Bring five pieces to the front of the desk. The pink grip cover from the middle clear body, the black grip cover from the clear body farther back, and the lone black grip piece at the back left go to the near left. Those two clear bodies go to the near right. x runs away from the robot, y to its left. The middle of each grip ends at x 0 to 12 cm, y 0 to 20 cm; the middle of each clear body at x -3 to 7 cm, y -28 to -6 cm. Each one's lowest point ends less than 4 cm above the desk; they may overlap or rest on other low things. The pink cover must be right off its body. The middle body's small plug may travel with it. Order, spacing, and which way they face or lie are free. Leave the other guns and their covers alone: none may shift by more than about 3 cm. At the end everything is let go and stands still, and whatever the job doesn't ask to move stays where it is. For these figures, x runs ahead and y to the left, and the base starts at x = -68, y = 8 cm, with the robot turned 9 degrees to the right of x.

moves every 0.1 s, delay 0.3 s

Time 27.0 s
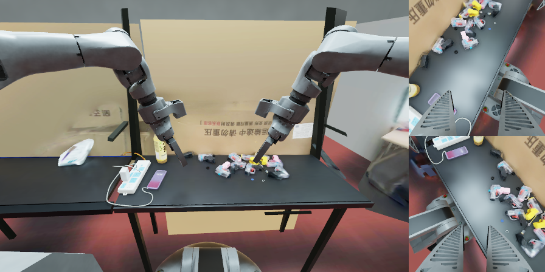C527 R551592383472595517551500586051e615518306 L475594387529594516548500413108e405494311 E500527

B523498500
B523497500
B522497500
B522497500
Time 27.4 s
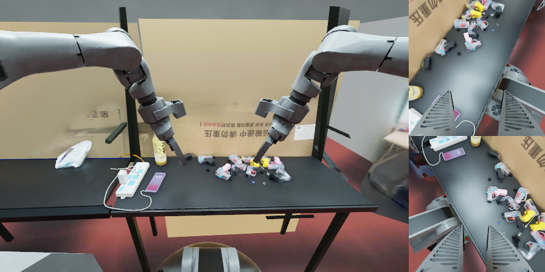C528 R553593381472595517551500586051e617519304 L477595385529594516549500413108e407495309 E500527

B522498500
B522498500
B522498500
B522498500
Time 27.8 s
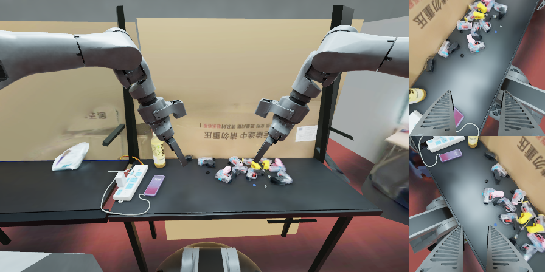C527 R551593382472595516551500586051e616520305 L475596385528594516549500413108e406496309 E500527

B522498500
B522497500
B522497500
B523497500
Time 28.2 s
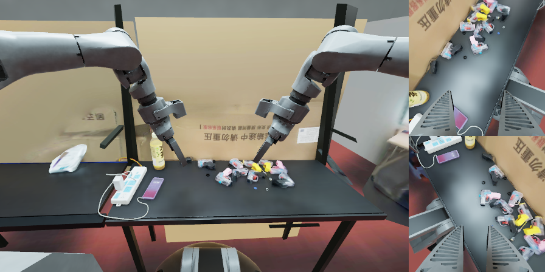C527 R552592382472595516551500586051e616519305 L475595386528594516549500413108e406495309 E500527

B523498500
B523498500
B523498500
B522498500
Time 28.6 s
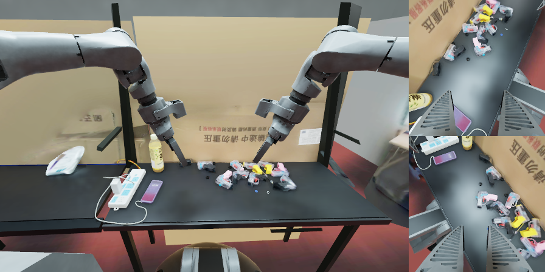C528 R553590380472595516551500586051e618517303 L477593384528594516549500413108e408492308 E500527

B522498500
B522497500
B522497500
B522497500
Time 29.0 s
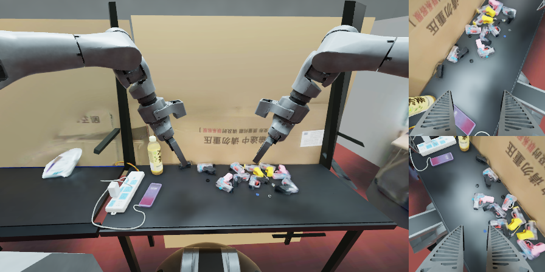C527 R553593385472595516551500586051e618519309 L477596389528594517549500413108e408495312 E500527

B522498500
B522498500
B522498501
B523498500
